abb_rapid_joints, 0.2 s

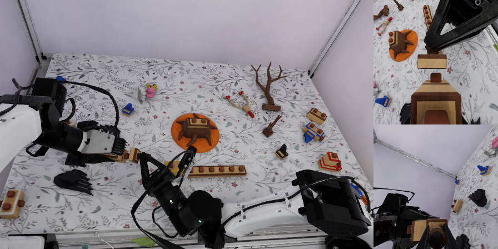R joints 85 146 93 64 50 59, 209 191 153, 84 52 12, 31 -28 -91, 17. L joints -2 75 48 -52 45 103, 229 271 142, 12 -71 -69, -91 20 -36, 31. Camera -122 206 699, 62 -18 -77, -10 -98 15
T_ROB_R: MoveAbsJ [85.2,146.2,93.0,63.8,50.1,58.5], vmax, fine, tool0;
T_ROB_R: g_MoveTo 17.2;
T_ROB_L: MoveAbsJ [-2.1,75.1,48.2,-52.0,44.8,103.2], vmax, fine, tool0;
T_ROB_L: g_MoveTo 31.2;

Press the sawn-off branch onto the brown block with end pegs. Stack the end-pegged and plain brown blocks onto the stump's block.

T_ROB_R: MoveAbsJ [85.5,146.7,93.7,63.0,49.5,58.6], vmax, fine, tool0;
T_ROB_R: g_MoveTo 3.0;
T_ROB_L: g_MoveTo 18.2;
